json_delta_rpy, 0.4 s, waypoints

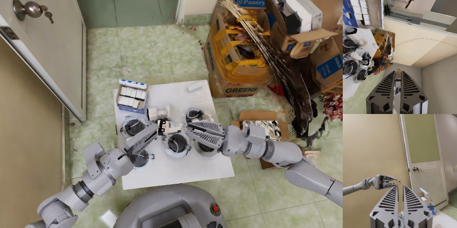R 461 -155 292, 55 83 10, 83 -53 -16, 16. L 496 -43 294, 38 -93 -1, 20 7 98, 20. Base. Camera 328 39 917, 30 -22 -93, -36 -93 11

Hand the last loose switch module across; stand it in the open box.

{"right": {"position": {"x": 51.0, "y": -8.1, "z": -77.8}, "rotation": {"roll": -12.0, "pitch": 6.1, "yaw": -14.7}, "grip": 0.00}, "left": {"position": {"x": 41.5, "y": 9.8, "z": -30.5}, "rotation": {"roll": 21.1, "pitch": -16.1, "yaw": -2.6}, "grip": 0.08}}
